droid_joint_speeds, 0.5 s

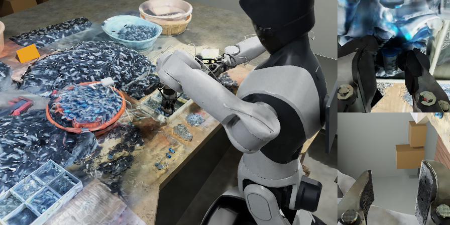R joints 33 -18 -53 -106 83 -27 49, 365 -142 152, 14 99 -9, -1 -8 -100, 35. L joints -34 -87 42 -76 -72 41 -48, 443 31 48, -1 -1 -100, -1 -100 1, 20. Camera -132 896 928, 42 -63 -65, -83 -56 1

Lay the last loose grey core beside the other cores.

[0.00, 0.00, 0.00, 0.00, 0.00, 0.00, 0.00, 0.70, -0.02, -0.03, 0.04, 0.00, -0.03, -0.04, 0.02, 1.00]
